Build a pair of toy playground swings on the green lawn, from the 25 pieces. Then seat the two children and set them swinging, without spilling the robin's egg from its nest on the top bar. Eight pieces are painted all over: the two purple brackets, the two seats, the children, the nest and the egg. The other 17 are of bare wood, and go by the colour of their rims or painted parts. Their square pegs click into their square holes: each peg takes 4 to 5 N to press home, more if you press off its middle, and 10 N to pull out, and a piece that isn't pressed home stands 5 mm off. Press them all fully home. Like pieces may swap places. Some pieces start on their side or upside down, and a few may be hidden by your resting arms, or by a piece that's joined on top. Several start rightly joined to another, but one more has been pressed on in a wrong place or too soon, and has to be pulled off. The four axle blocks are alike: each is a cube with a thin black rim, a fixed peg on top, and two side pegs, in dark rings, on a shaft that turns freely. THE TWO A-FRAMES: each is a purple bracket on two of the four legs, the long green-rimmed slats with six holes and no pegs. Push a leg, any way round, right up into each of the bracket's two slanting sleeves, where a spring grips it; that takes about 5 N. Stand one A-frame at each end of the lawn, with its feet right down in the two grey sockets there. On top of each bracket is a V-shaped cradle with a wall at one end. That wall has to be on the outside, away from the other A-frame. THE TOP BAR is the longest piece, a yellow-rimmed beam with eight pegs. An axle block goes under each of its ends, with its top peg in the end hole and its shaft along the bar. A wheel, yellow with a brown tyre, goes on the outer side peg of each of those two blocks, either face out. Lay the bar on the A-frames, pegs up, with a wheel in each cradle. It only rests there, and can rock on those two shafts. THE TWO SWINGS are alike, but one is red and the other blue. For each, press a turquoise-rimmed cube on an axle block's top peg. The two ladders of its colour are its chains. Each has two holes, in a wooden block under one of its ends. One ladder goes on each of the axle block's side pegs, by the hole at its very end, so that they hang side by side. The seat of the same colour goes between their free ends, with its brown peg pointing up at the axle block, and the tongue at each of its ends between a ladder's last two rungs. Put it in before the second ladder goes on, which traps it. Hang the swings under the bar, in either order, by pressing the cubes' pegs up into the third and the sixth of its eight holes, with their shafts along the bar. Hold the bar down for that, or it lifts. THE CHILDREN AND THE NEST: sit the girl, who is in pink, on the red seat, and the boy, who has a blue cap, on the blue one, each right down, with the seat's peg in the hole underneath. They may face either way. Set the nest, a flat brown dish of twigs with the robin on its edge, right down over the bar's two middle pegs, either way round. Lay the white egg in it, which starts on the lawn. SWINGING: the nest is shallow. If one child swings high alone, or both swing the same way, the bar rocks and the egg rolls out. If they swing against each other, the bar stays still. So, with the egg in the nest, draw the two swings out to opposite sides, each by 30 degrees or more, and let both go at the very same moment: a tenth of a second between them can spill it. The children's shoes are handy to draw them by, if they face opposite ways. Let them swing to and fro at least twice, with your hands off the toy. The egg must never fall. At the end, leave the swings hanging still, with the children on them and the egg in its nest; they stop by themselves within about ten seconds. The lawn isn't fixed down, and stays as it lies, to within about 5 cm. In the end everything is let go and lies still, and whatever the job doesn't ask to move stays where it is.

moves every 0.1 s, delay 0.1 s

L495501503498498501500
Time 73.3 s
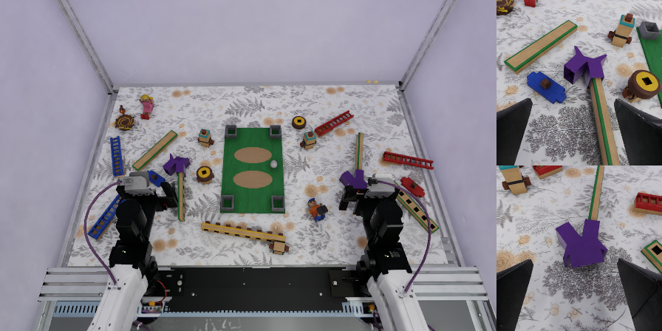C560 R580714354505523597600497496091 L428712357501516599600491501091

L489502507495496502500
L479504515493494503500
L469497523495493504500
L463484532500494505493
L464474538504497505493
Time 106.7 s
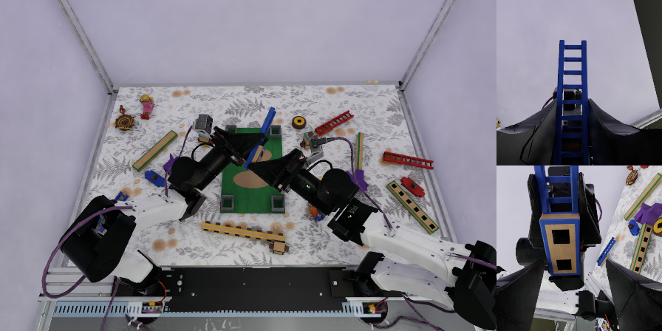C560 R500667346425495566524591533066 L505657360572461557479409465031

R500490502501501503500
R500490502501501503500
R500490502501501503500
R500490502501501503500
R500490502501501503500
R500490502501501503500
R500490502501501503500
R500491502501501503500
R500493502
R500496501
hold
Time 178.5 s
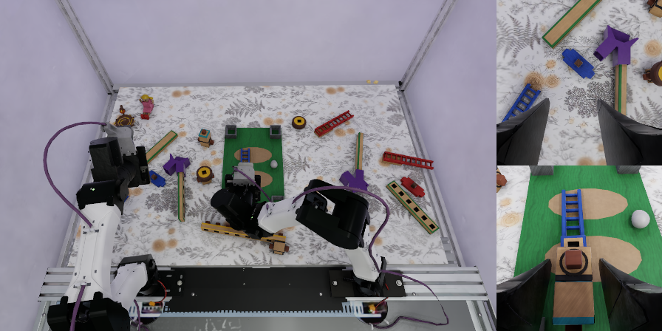C560 R494726369506525597600497495054 L417697359490567573599500513052

R501490503 L495512509485482490500
R501490503 L493516508484480490500
R499485496 L493518508484479490505
R498480489 L493516510485479490505
R498470480 L494517511485479490507
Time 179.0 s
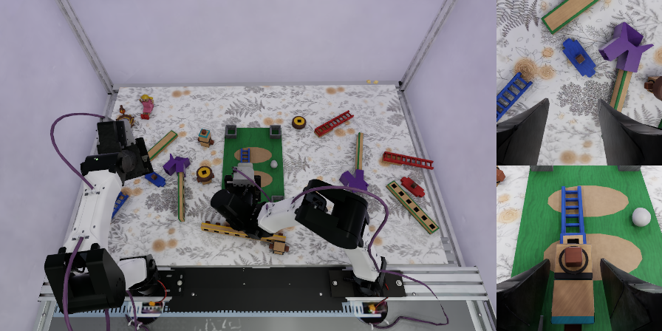C560 R495727368506526596600495495054 L416705365486583555594494533056

R497459473502501504500 L494519510484479490500
R498448471503502506500 L493519509484479490506
R501445473503504507500 L492519509484478490500
R517449480501506506500 L491518507484479490505
R533456485498507505500 L492517506484479491500
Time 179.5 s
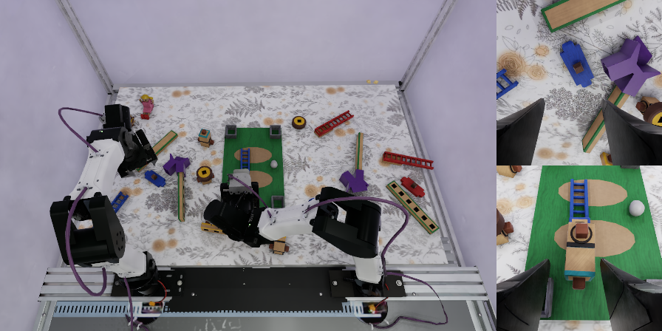C560 R492717357502529596600496499054 L414714372487593535584491553063

R536464491498507504500 L495512501487484492500
R542470495498506503500 L497510499488485493500
R547480496496504502500 L498508498488486493500
R554486497495503501500 L498508500487486492500
R541486500496503502500 L498506498490489493500
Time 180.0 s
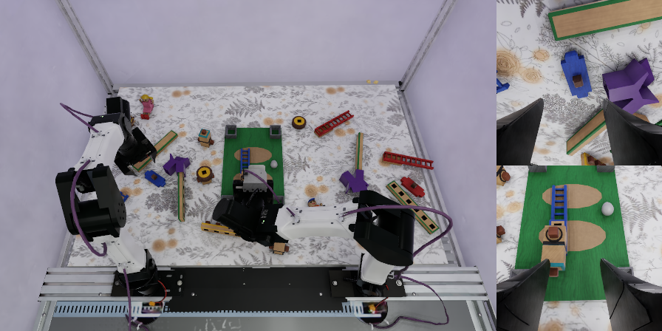C560 R506709353505534594600496496054 L412719376489597521574494567065

R538485501497503503500 L499506494489489493500
R538488501496502503500 L500504493488488492500
R548491501495502501500 L500504497487487492500
R538490502497502502500 L500504495489489493500
R537488502498500501500 L501503490489490494500
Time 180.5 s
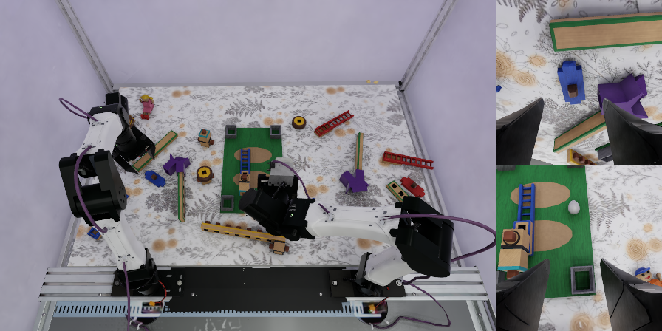C560 R521705354508540591600499492054 L410722380493599511565496576065

R538492502497499500500 L503500487490491494500
R548494503496500499500 L502498490490491494500
R535490503 L501498491492492495500
R533491502497499501500 L501498490493494496500
R535495501496498500500 L501498489494496496500
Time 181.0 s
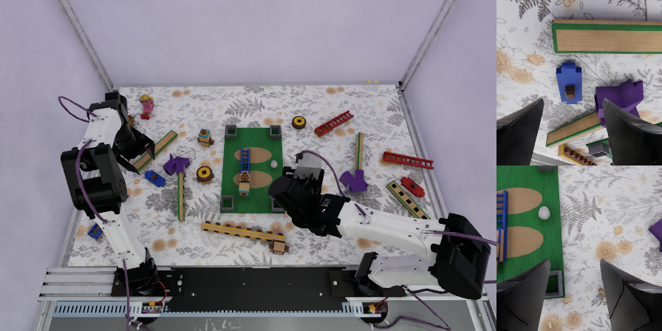C560 R533702355508544590600501491054 L411723379496600505560498580065

R546497502495499499500 L501497490494497497500
R536494501497499499500 L501497491495497497500
R533494501497498499500 L501497491495497497500
R534497501496497498500 L501497491495497497500
R542498502495497499500 L501498491495497498500
